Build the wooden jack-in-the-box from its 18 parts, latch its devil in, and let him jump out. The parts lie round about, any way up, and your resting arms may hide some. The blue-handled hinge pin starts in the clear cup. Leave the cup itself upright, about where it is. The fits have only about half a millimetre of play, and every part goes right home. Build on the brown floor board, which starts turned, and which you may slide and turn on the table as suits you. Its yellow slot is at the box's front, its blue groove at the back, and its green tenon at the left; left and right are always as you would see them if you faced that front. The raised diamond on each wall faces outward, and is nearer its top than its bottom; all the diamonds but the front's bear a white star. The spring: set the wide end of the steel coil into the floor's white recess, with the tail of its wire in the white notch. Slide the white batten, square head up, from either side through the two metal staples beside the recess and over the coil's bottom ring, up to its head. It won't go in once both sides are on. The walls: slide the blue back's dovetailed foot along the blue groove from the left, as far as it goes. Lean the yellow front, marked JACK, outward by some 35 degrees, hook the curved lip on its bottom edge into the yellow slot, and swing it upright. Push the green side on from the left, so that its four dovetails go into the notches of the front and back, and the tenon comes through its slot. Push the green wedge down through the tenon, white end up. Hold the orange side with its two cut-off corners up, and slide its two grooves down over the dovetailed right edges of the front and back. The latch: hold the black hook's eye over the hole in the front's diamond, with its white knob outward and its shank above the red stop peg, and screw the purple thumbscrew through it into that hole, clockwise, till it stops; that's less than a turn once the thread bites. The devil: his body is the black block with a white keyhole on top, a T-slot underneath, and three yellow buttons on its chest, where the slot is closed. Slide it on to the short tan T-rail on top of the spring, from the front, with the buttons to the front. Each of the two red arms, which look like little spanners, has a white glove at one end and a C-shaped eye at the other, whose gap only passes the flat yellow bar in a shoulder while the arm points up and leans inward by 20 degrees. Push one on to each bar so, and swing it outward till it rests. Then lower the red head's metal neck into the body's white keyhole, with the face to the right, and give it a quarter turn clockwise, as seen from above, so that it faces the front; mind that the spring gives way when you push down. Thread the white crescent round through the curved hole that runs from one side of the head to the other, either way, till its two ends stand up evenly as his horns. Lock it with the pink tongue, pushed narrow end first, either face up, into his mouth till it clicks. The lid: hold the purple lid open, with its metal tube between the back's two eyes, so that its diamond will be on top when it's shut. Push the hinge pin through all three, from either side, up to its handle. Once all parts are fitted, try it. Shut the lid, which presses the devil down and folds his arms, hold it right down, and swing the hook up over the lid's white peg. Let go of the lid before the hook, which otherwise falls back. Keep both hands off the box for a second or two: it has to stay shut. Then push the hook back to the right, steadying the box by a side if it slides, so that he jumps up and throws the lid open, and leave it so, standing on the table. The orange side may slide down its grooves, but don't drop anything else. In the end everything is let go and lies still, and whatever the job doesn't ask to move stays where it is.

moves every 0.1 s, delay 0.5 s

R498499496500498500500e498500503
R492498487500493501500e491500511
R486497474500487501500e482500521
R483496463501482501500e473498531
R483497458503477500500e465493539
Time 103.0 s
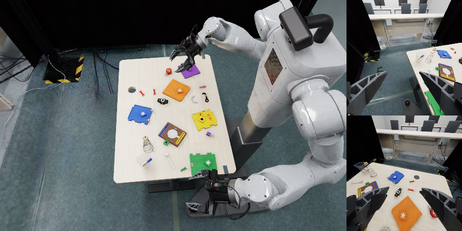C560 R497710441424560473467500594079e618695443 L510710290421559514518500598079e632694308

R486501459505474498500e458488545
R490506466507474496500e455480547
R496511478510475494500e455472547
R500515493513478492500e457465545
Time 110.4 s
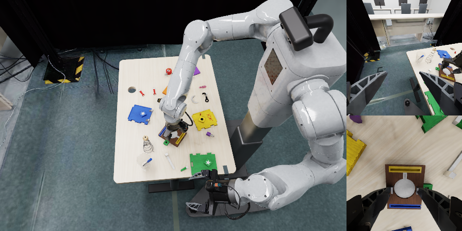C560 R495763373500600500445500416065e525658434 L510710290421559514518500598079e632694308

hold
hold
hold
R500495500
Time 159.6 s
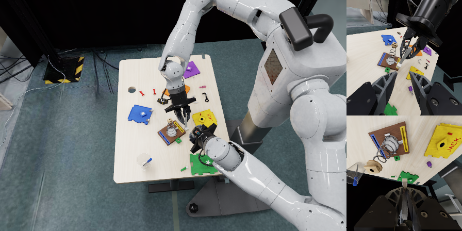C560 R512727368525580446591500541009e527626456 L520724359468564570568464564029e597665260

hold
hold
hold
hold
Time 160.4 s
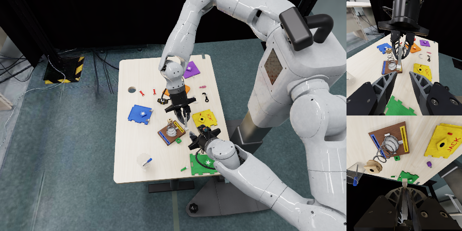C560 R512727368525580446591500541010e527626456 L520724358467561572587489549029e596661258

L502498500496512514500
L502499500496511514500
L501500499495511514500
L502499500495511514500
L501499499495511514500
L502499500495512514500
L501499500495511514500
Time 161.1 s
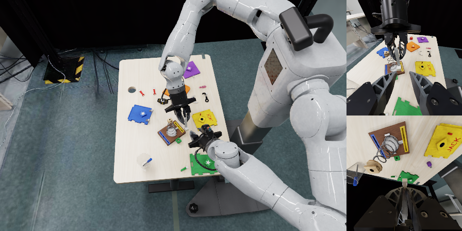C560 R512727368525580446591500541010e527626456 L521724358466560573593507537029e596660257

L501499499495511514500
L501499499495511514500
L501500499494510515500
L501499499495510515500
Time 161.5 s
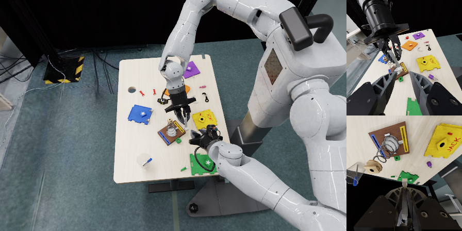C560 R512727368525580446591500541010e527626456 L522723358466558574593530520029e596658256

L502498500495511514500
L501499499495510514500
L500499499495510515500
L501500499495510515500
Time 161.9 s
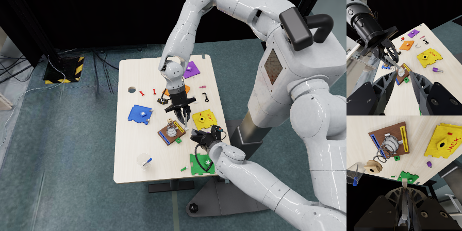C560 R512727368525580446591500541010e527626456 L522723358466557575586550501029e596657256

L501500499495510515500
L501500499495510515500
L501500499494509514500
L501500499494509514500
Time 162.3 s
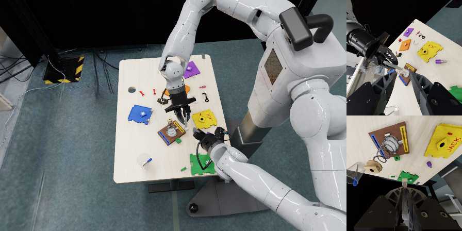C560 R512727368525580446591500541010e527626456 L523723358465555576572568484029e597655256

L502498500495510515500
L502499500495510515500
L501500499495509515500
L501500499495509515500
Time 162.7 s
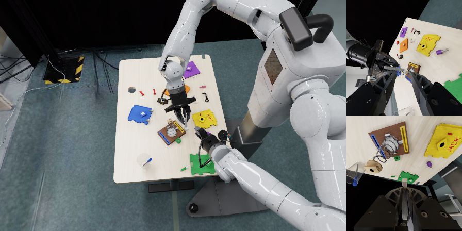C560 R512727368525580446591500541010e527626456 L523722357465553577551580469029e597655255

L502500499495509515500e497495498
L502500499495509515500e497495498
L500500499494509515500
L500499499494509515500
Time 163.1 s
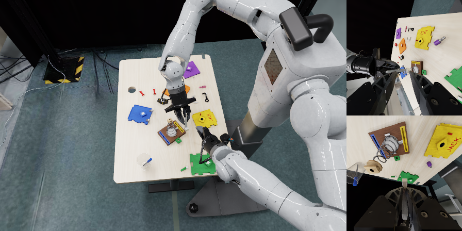C560 R512727368525580446591500541010e527626456 L524722357464551578527586457029e597654255

L500498499494509516500
L500499498495508516500
L500499499495508516500
L500500499494508516500
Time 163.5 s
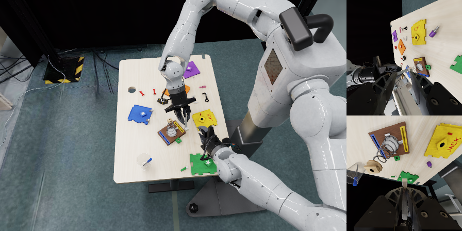C560 R512727368525580446591500541010e527626456 L525722357464549580500585448029e597652254

L501499499495508515500
L501499499495508515500
L500500499494508516500
R501499500498500499492 L500499499494508516500
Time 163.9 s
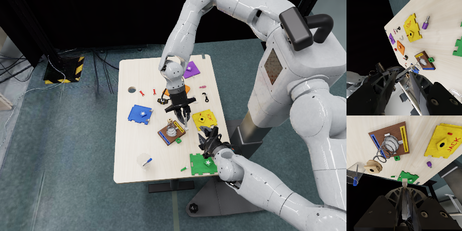C560 R512727368525580446591500541010e527626456 L525721357463546581473578443029e597652254

R503498501496500498492 L500499499495508516500
R505495502492500496492 L500499499495508516500
R508493502489500494492 L500499499494508516500
R509492503486501493492 L500498499494507516500
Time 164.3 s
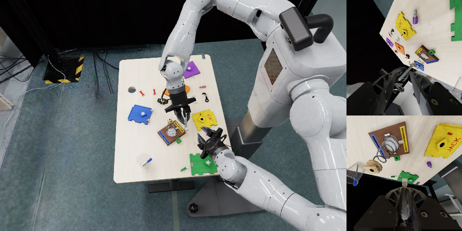C560 R512727368525580446591500541010e527626457 L526721357463544581449563442029e597651254

R510491503484501493492 L500498499495507517500
R509492504486501493492 L501499500495507515500
R507493503488501494492 L501500499495506512500
R505494502490501495492 L500499499497504510500
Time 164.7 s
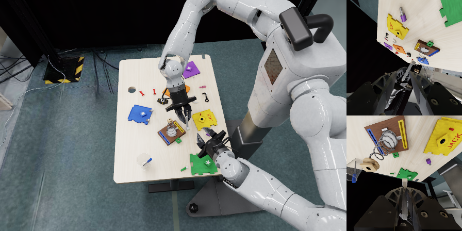C560 R513726368528574439591500542010e528628459 L526721357463542582429544445029e597651254

R505496502492500496492 L499499499497503509500
R504497501493500497492 L500500499497503507500
R503497500494500497492 L500499500498503506500
R504497501495500497492 L500499500498503506500
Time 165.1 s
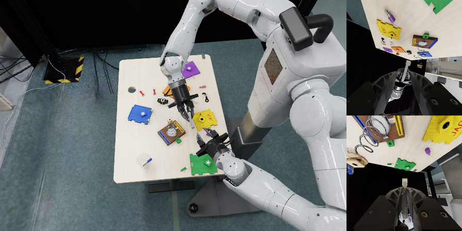C560 R517722369534557425591500542010e531633464 L527720357462540583416522451029e598650254

R502497501496501498492 L499500500499502505500
R502497501496501498492 L498499500499501505500
R503497500495500498492 L499499500499502505500
R502499500497500498492 L500499501499501503500
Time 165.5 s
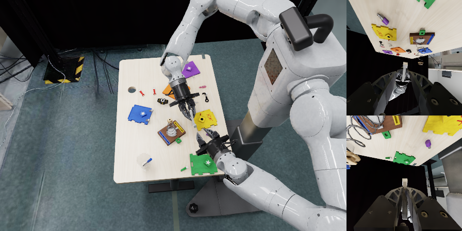C560 R519720370537546419591500542010e533637466 L527720356462540584411509455029e598650254

hold
hold
hold
hold
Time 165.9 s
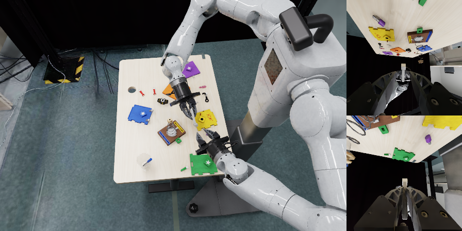C560 R520718370538540417591500541010e533639467 L527720356462539584409501458029e598650254

hold
hold
hold
hold
